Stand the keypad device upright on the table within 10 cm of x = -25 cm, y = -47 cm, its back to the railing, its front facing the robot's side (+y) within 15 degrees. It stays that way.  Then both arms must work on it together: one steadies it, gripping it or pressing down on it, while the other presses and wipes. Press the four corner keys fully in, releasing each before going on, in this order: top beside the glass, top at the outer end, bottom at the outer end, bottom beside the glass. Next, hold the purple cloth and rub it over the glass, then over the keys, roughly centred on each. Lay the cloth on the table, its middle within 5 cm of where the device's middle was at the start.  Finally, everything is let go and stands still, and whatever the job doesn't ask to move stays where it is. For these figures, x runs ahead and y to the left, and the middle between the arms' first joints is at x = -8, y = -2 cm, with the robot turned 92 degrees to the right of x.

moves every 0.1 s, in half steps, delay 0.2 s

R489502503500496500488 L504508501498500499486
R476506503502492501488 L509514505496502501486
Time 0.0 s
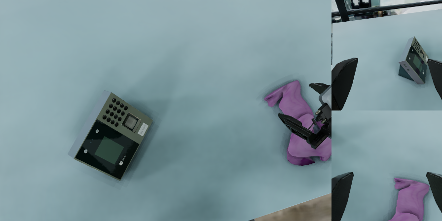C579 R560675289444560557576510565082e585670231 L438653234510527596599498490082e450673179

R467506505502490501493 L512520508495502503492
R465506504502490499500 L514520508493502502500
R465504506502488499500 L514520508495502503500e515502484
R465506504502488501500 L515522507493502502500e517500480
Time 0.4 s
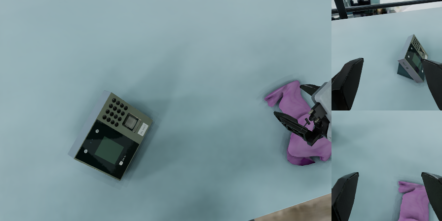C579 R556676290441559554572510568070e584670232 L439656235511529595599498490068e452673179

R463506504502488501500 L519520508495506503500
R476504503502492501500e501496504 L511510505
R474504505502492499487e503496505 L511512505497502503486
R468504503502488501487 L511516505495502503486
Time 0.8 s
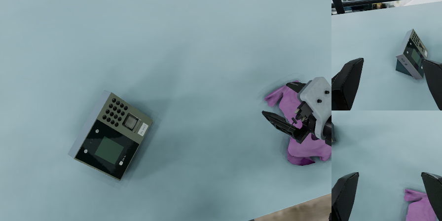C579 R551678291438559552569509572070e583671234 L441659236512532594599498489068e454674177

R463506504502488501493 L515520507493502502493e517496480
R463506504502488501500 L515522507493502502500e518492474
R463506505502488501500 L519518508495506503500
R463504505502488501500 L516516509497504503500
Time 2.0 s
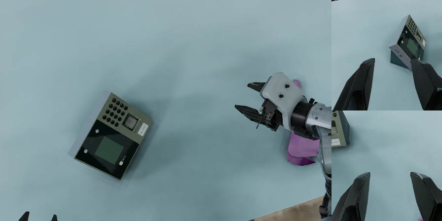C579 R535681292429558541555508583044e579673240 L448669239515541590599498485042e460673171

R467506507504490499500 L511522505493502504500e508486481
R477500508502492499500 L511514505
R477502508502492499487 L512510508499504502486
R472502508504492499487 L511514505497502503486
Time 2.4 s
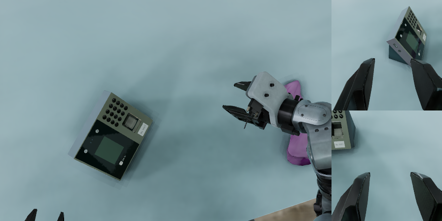C579 R529683293427557537550508586044e577673242 L449673240514544588599499485042e462672169

R466502509504490499493 L511520505495500503492
R464502508504490501500 L511520505495502503500
R466504509504490501500 L516516509495504503500
R466504509504490499500 L516516509495504503500e497462476
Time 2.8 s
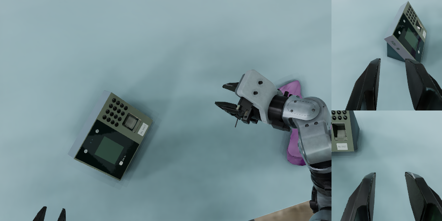C579 R525684294425557534546508589032e575673244 L451676241514547587599499485028e462671167

R466502509504488499500 L518516510
R475500505504492499500 L512508508
R475500505504492501487 L510510507499502502486e497478491
R470500508506492502487 L509514505494502505486e491470489
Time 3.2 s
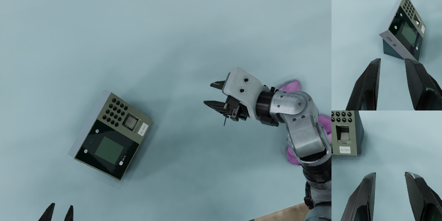C579 R520685295423557529540507591032e572674247 L454679242516549586598498483028e462665164

R464500510506490502493 L513518506495502503492
R464500508506488500500 L514516508498502501500
R464500508504488499500 L514516508498502501500
R464500508504488499500 L514518508495504503500
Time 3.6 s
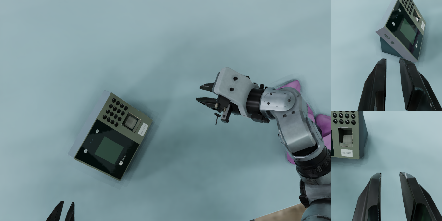C579 R515687295421556525535506594019e570674248 L455683243516553584598499482014e461661163

R464502508504490501500 L512518508495502503500
R475498507506492502500 L507512504
R473498506506492502489 L507512504497500503491
R469496507506490500489 L509514505497502503491e487486502
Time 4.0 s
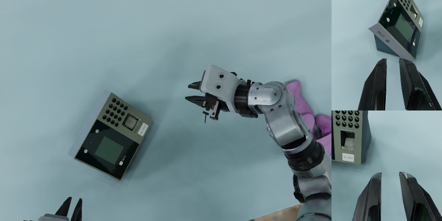C579 R509688296420556521530506595019e567673251 L458686244517555582598499481014e458659163

R462498507506488500500 L511518505495504503500
R462500507506488502500 L508520507
R462500507506488502500 L508520507494500505500
R462500507506488502500 L510520507494502505500e482494511
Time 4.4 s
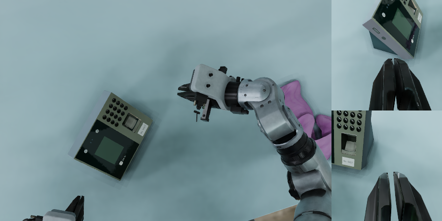C579 R505690297419556517524505597005e564673253 L459689245518557580598498479002e456657164

R463498505506488500500 L513520506494502505500
R474496505504492501500 L509512505
R476500503504494501496 L505512506499500502496
R475506501506494502500 L504514507e487494509
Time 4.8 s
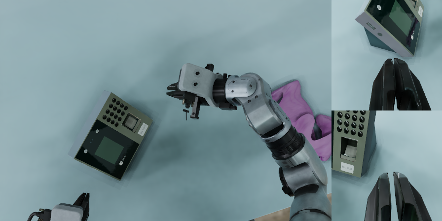C579 R500691298418556513519504598005e561673255 L461692246517560578598499479002e453657166

R470510501506492502500 L505518510e486494510
R470510501506494502500 L506518508
R472508502506494502500 L506516508
R475504501506494502500 L506512508
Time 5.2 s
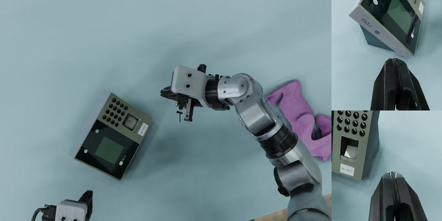C579 R496695297418556511516505599000e559674255 L462696248517561577598499479000e451658168

R476502503506494502500 L504512507
R480496502506496502500 L503506505e489492507
R483496501506498502500 L503506505e488490507
R485498500506498502500 L502504507
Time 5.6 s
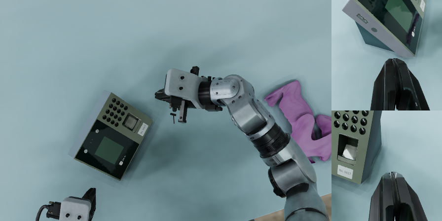C579 R494698297418556509514505599000e557674255 L463698248517561577598499479000e451659169

R484502499506496502500 L504506507
R486504498 L504506507
R486502498 L503506505
R488500498 L501504504
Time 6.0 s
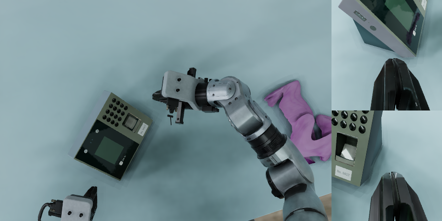C579 R492700296418556509514504599000e556675254 L464700249517561577598499479000e449659170

R488498498 L500502506e489492507
R487498500 L502500507e489492509
R487498500 L504500507
R487498500 L505500506
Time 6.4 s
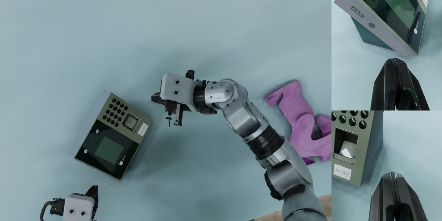C579 R492702296418556509514503599000e556676254 L463702250517562577598500479000e449659171

R488496498 L503500505
R488496498 L503500505
R488496498 L503500505
R488496498 L502498507e492494506
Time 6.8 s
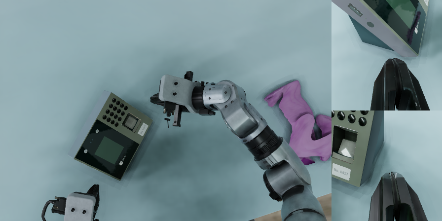C579 R491703295418556509514503599000e555676253 L464703250517562577598499479000e447659172

R488496498 L500498506e491492508
R488496498 L502498507
R488496498 L505500506
R488496498 L505500506
